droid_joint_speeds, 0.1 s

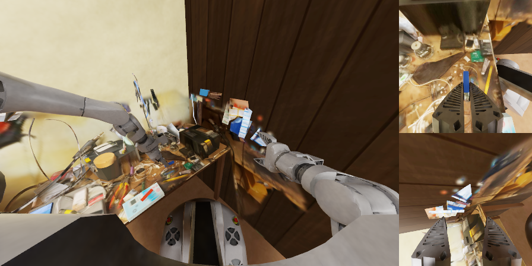R joints -126 10 9 -167 97 -12 -55, 187 -253 257, 94 0 -35, -35 1 -94, 119. L joints -35 61 142 -108 -83 38 -12, 265 224 59, 24 -29 -93, -77 -63 0, 17. Base. Camera -235 25 573, 87 0 -50, 0 -100 0

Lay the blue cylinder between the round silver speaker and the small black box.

[0.00, 0.00, 0.00, 0.00, 0.00, 0.00, 0.00, 0.01, 0.00, -0.03, 0.00, 0.08, 0.00, 0.00, -0.08, 0.90, 0.000, 0.000, 0.00]
